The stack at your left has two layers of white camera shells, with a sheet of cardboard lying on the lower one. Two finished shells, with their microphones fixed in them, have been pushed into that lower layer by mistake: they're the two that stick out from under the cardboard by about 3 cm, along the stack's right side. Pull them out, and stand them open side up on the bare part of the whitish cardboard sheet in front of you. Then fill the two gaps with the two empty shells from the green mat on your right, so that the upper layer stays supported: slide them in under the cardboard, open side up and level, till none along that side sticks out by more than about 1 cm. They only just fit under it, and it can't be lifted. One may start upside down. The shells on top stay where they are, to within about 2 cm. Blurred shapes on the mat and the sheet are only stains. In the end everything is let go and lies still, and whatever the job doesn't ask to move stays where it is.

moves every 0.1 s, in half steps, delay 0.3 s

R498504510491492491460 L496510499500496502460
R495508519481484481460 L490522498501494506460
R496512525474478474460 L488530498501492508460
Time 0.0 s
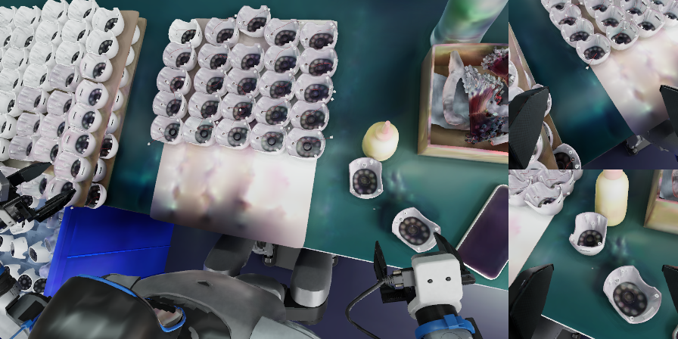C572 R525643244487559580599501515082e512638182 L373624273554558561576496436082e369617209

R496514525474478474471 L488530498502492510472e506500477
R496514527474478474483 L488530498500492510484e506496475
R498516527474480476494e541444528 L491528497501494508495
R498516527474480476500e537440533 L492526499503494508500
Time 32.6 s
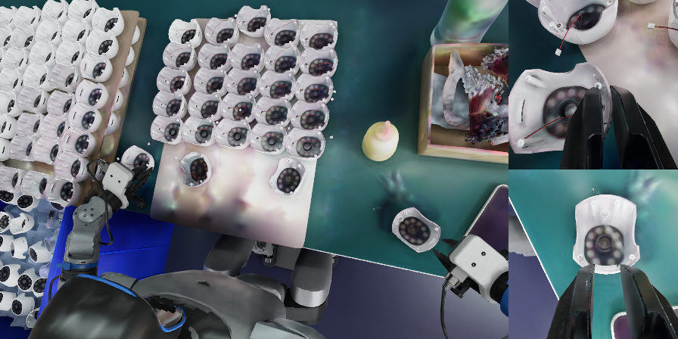C572 R541665241451574546567498574019e529613200 L392668283537564567575522438007e376638206

L550480431497540496494
L535484452499528496494
L530492457500524498494
L528498457498522498494
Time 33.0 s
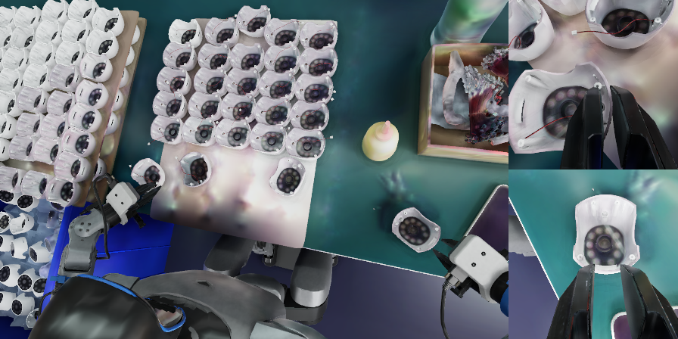C572 R541665241451574546567498574019e529613200 L400666272554565554556521420007e376633200

L527502455495522497494
L521500466495516497494
L513512478495508497494
L506520485
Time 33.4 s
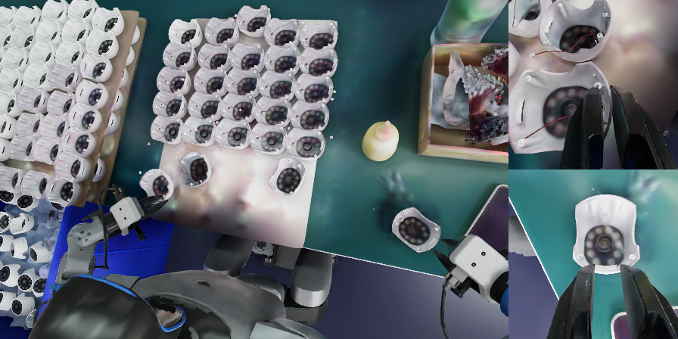C572 R541665241451574546567498574019e529613200 L406664265562565544541521411007e376631197

L502524490
L499524492
L499520494
L499518492
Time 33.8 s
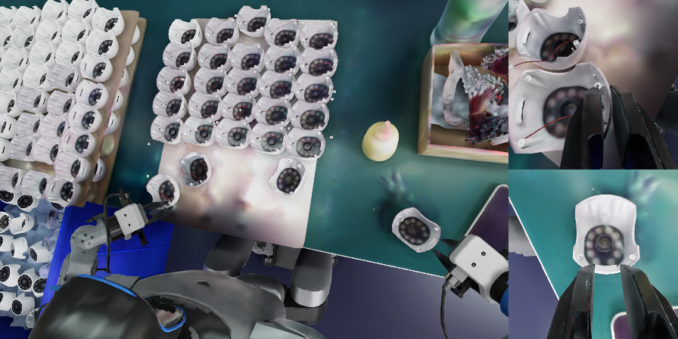C572 R541665241451574546567498574019e529613200 L409665262565565539535520408007e377630196

L501516492
L501516492497498496494
L501514494
L499512494
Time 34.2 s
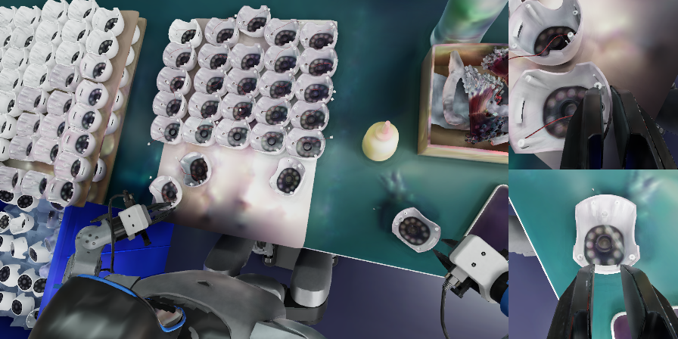C572 R541665241451574546567498574019e529613200 L409668262565565539535520408007e377631196

L499508494
L499506494
L499504494
L499504494
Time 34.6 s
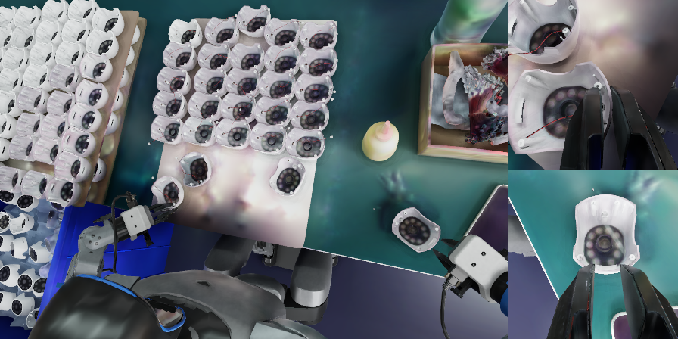C572 R541665241451574546567498574019e529613200 L409670261566565539534520408007e378632196

L499504494
L499502496
L499504496
L499502496
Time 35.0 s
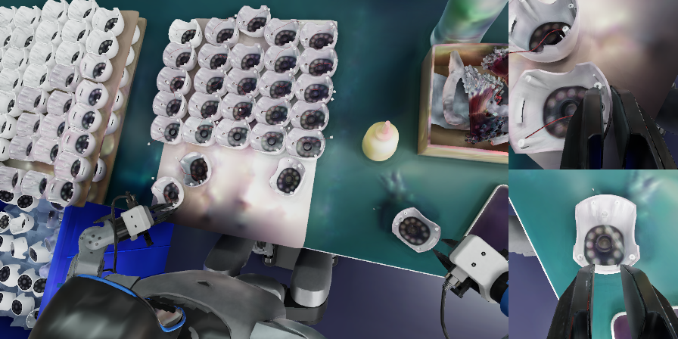C572 R541665241451574546567498574019e529613200 L409670261566564539535520408007e378633196

L499502496
L499502496
hold
hold
L500502498498500500514
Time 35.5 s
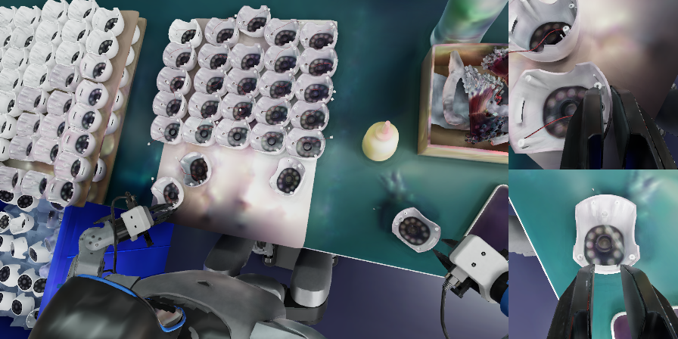C572 R541665241451574546567498574019e529613200 L409670261566564540535520409007e378632196

L500502498498500500514
L502498502502500500510
L503496506
L503496504
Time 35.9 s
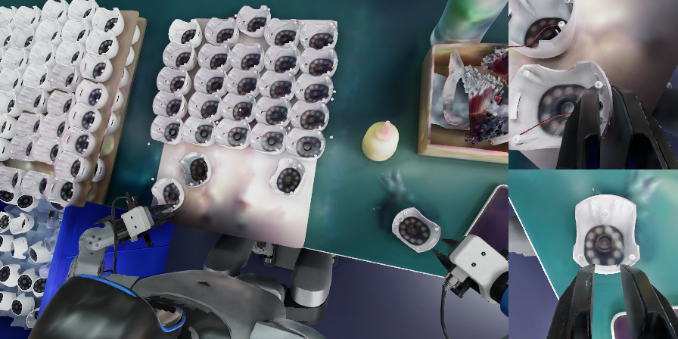C572 R541665241451574546567498574019e529613200 L409671260566565538536518408014e378632196

L503496504
L503496504
L496470499502506500500
L489444494500508500500
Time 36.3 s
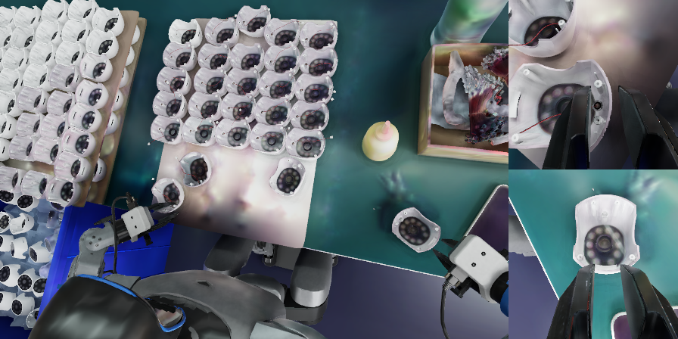C572 R541665241451574546567498574019e529613200 L409671260566565539536518409020e378632196

L517446505500518500500
L549462519500526500500
L564478522498528500500
L568488518494528501500
L571490517494528501500
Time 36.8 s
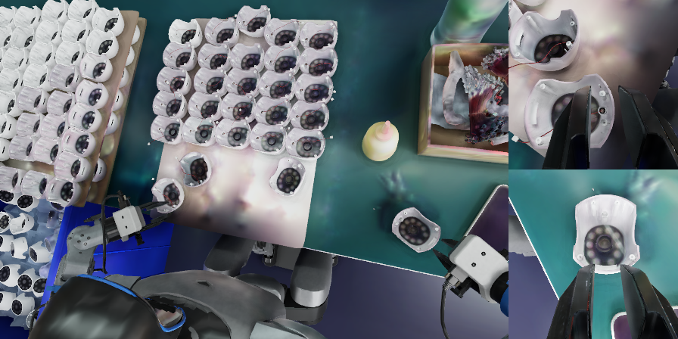C572 R541665241451574546567498574019e529613200 L410663261568565534528519406020e376629198

L565492516494526501500
L567498514492526499500
L569502516492528501500
L561506513492526501500
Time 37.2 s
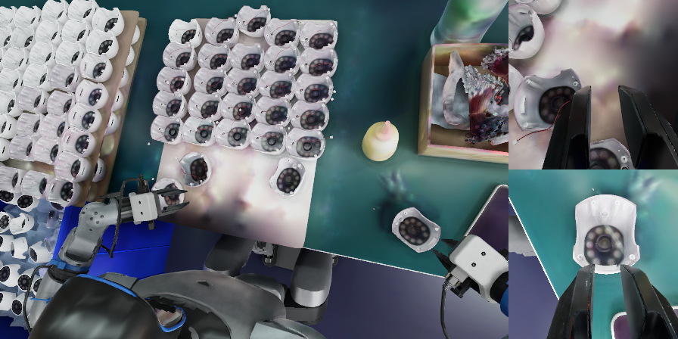C572 R541665241451574546567498574019e529613200 L422659265573565522511520403020e371629211

L560516509490526502500
L565520512490528502500
L559518513493526505500
L556528511493526507500
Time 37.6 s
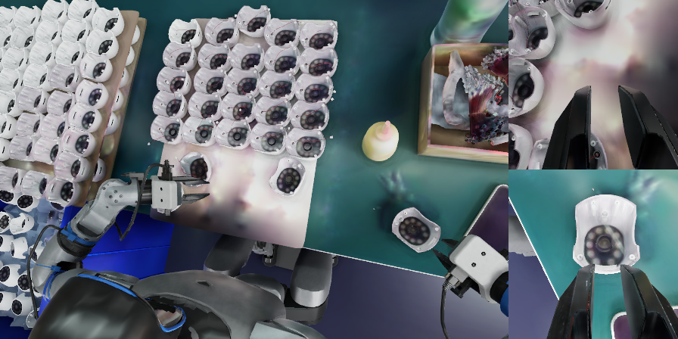C572 R541665241451574546567498574019e529613200 L436657269576564507491521403020e372629230

L555526514497526507500
L554520520501526504500
L529516516501516506500
L523510515503512506500
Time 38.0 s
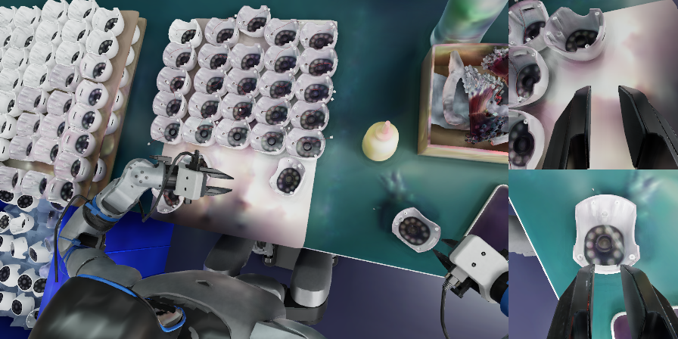C572 R541665241451574546567498574019e529613200 L449658271577563490473518405020e379635244

L525504516505512503500
L529500518504514501500
L523502519504510501500
L519500515504508501500
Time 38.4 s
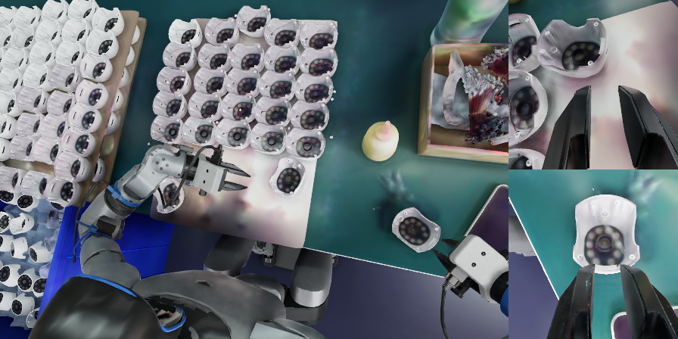C572 R541665241451574546567498574019e529613200 L455661272574564481463516408020e385638250

L516498514504506499500
L514496514504506499500
L512494514506504499500
L512494514506504501500
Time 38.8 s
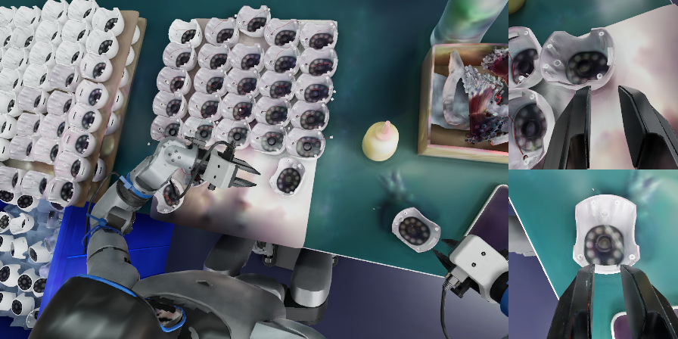C572 R541665241451574546567498574019e529613200 L461662273573564475456516412020e391639254

L512494514506504501500
L512492514506504499500
L508492513506502499500
L504492512
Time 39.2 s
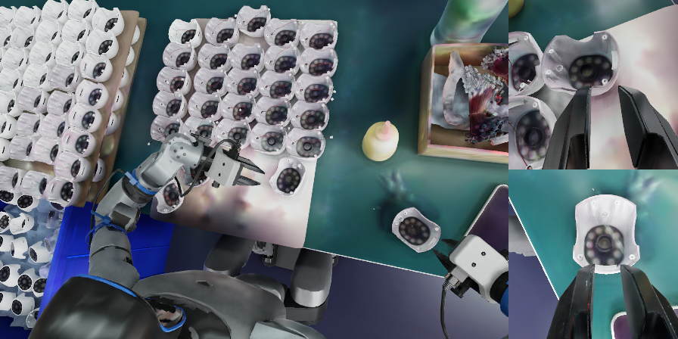C572 R541665241451574546567498574019e529613200 L462663274572564473453516413020e393639255

L504490510
L504490510
L504490510
L501492508
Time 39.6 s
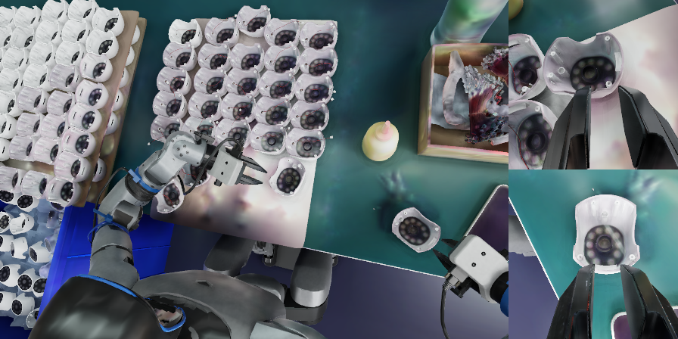C572 R541665241451574546567498574019e529613200 L464663274572564472452516414020e394640256

L501496506
L501496504
hold
hold
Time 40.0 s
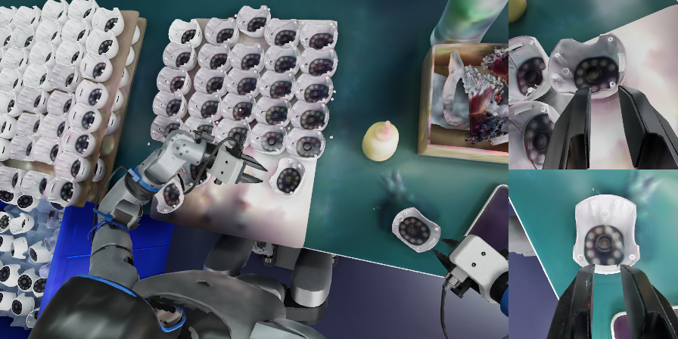C572 R541665241451574546567498574019e529613200 L464662275572564473452518414020e395639257

hold
hold
R500500500502500500540 L503504491
R500500500502500500540 L505510483
R498502502502500500540 L507514479
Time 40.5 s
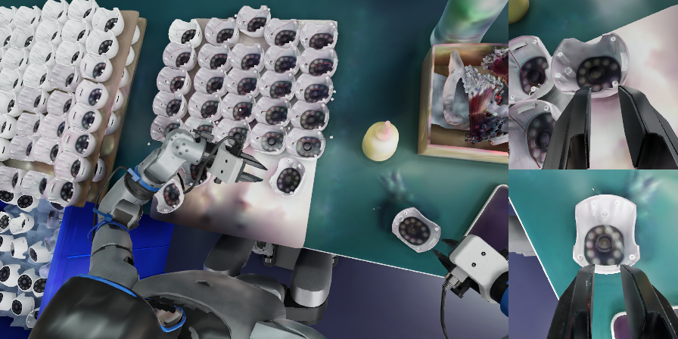C572 R541665241451574546567498574019e529613200 L464662275572564474452518414020e395639257

R495504505502500502529 L508516476
R491510507502500502517 L508516474
R487514510500500502506 L508516474
R484520513 L508516474500502500500
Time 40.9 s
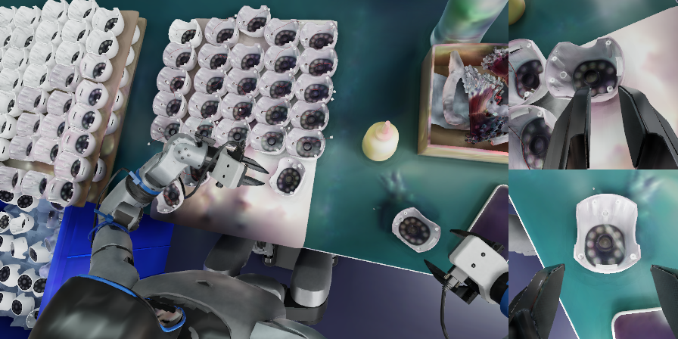C572 R541665241451574546567498574070e529613200 L465663273572564474452519414020e394640256

R482522513500500502500 L508516476
R485518508 L505512483
R485518506 L508512487
R485516508 L511514490
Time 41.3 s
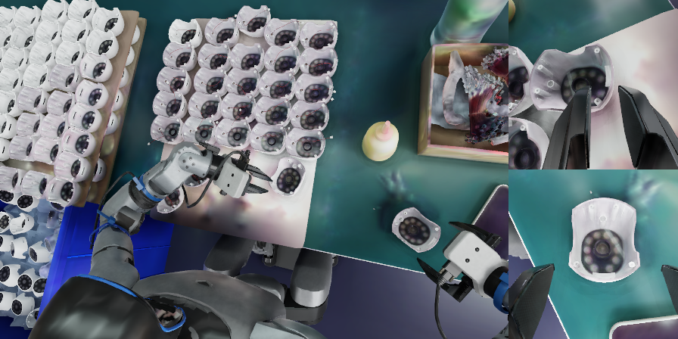C572 R540667243451573547567497574081e529614200 L466665269572564474452519414020e394642255

R485516508501498504500 L509514491
R485516508 L507514493
R489516508 L507514495
R491516505 L507514495
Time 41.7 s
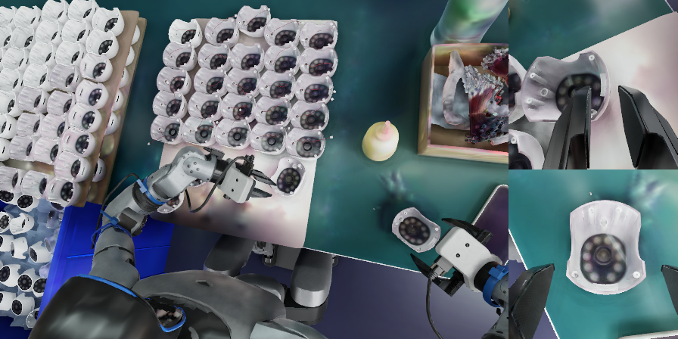C572 R538669244451573548567497574081e529615200 L468666268572564474451520415020e395643254

R489514506 L505514495
R488514504 L505512495
R489512506 L505512493
R489512506 L505510493
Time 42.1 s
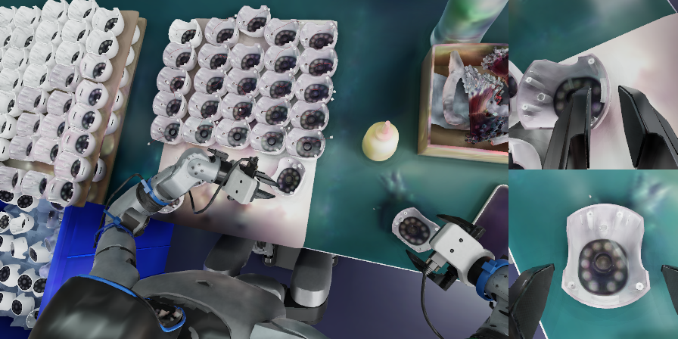C572 R536672246450572548567497574081e529616201 L469667267572564474451520415020e396644254

R489510506 L505510495
R488510504 L505510495
R489510506 L503510495
R490508504 L503508495
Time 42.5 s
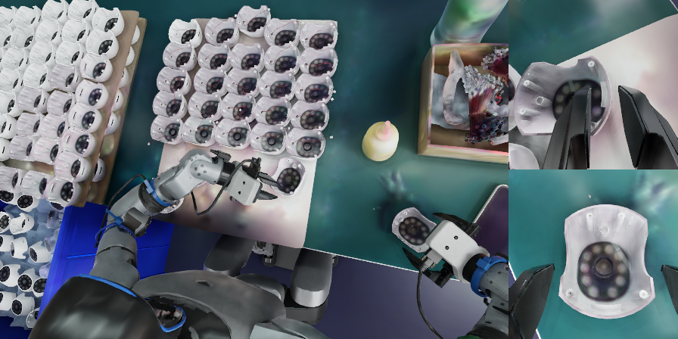C572 R535673247450572548567497574081e529617201 L470668267572564474451520415020e397644254

R490508504 L503508495
R490508504 L503508495
R490508504 L503508495
R491508505 L503510495
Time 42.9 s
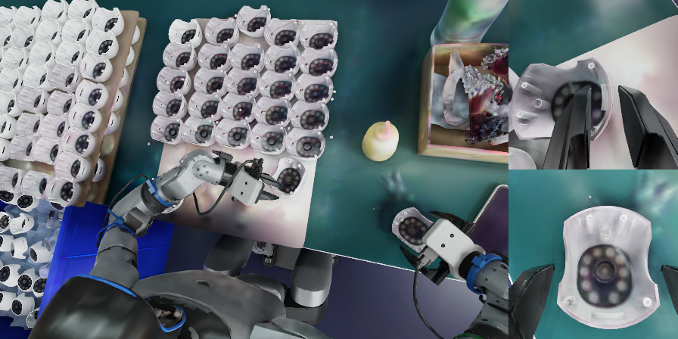C572 R534675248450572548567497574081e529618201 L471669267572564474451520415020e398645254

R491508505 L505510495
R491510505 L505510495
R490510504 L503508493
R490508504 L503508495
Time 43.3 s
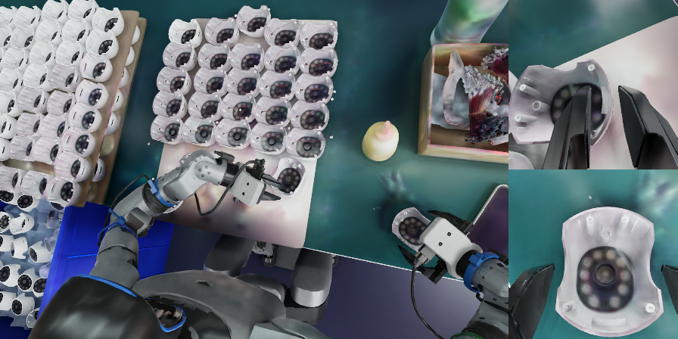C572 R534675248450572548567497574081e529618201 L472669266572564474452520415020e398645254

R492504503 L501506496
R492504503 L501506496
R494502501 L499504496
R494502501 L499504496
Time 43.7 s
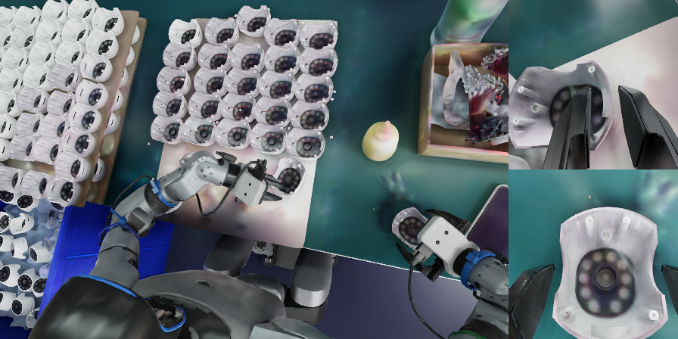C572 R533676249450572548567497574081e529619202 L472670266572564474452519415020e399645254

R494502501 L499504496
R496502501 L499504496
hold
hold
hold
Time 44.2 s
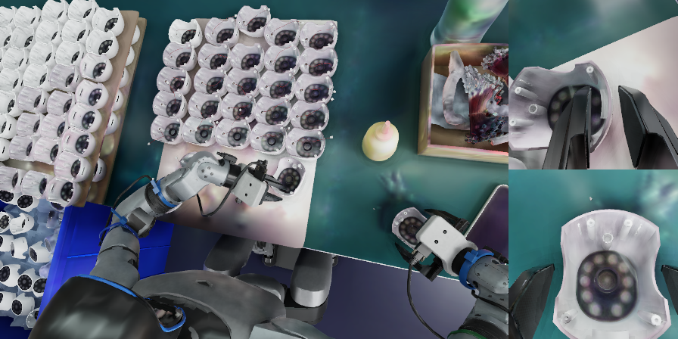C572 R532677249449572547567498575081e529619202 L472671266572564474451519415020e399645254

hold
R498500502500500500460 L498500498500500498480
R497500505500500500460 L496500499500500498480
R496500503500500500460 L496502501500500500493
R498500502500500500460 L496500503500500500493
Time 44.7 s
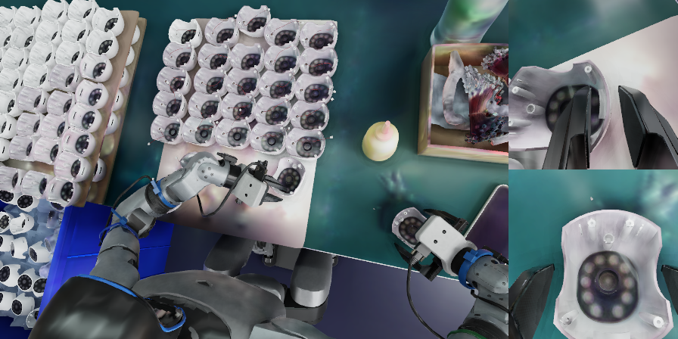C572 R532677249449572547566498575081e529619202 L472671266572564473451519415020e399645254

R500500500500500500460 L496490503500500500493
R502500498500500500460 L496478503
R500488500 L496468503
R500476500 L498462502
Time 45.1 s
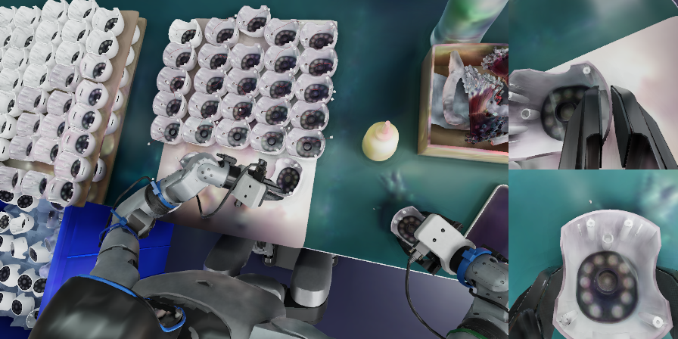C572 R532677249449572548567498575061e529619202 L472671265572564473451519415008e398646254

R493470505500502498490 L498462500
R488468512 L496464501498498500493
R478478516504504497490 L486470502500494498493
R474486516506504497490 L476478504499490496493
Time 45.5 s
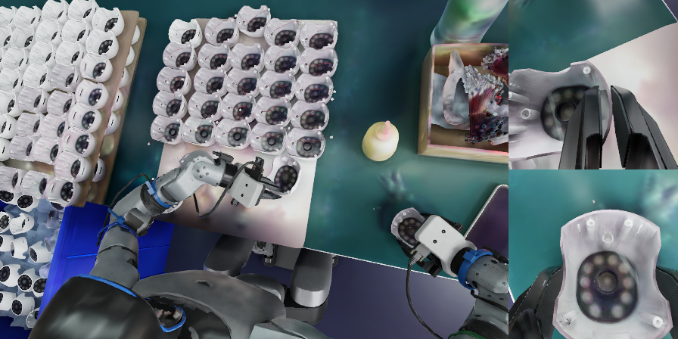C572 R532675249449573547566498575061e529617201 L472666266572564474451520415008e398644255

R480492513 L480486503499492496493
R484494513 L482484503499492496493
R490496512502504498490 L478482503501490496493
R493496507 L478486501500490498493
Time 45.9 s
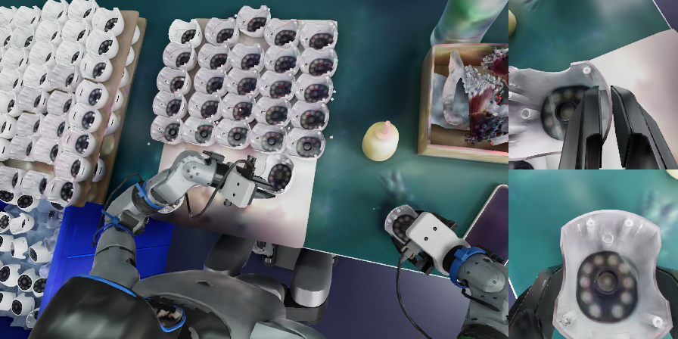C572 R528672250452573548567496574061e529610201 L469662266573564476454520413008e395643254

R491496505 L480484501501492496493
R489498508 L476484502499490496493
R493498507 L480488503499492496493
R493498505502502498490 L478490503501492496493
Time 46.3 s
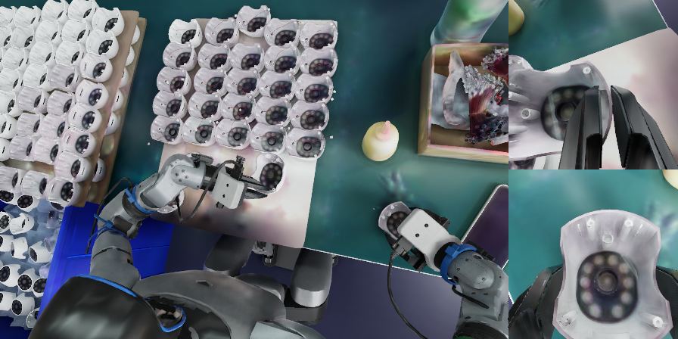C572 R526672251453574549568495573061e529608201 L466660266575563480459521411008e392643252

R493498505 L474492504501490496493
R491498505 L476494504501490496493
R491498505500500498490 L476490504501492494493
R491498505499502496490 L472492504501490494493
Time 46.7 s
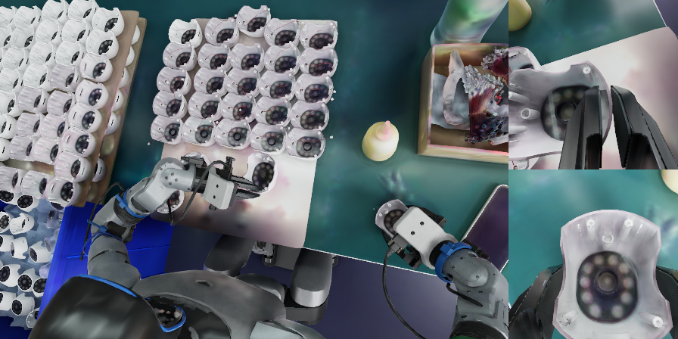C572 R525672252454574550569494572061e529608201 L462659266577561484464522409008e388642249

R493498505 L474494504501492496493
R490500504 L476492504503490495493
R491500505502500498490 L472492502501490496493
R492500503 L476494502501490496493
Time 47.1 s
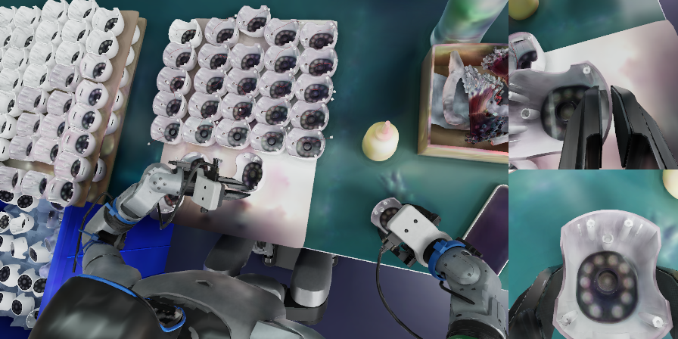C572 R523672253455574550569493572061e529606201 L457658267579560489470523407008e384642245

R490500504501500496490 L476490504503492495493
R490500504 L472492504503490495493
R490500504 L474494504501492496493
R490500504500502498490 L476492504501490494493
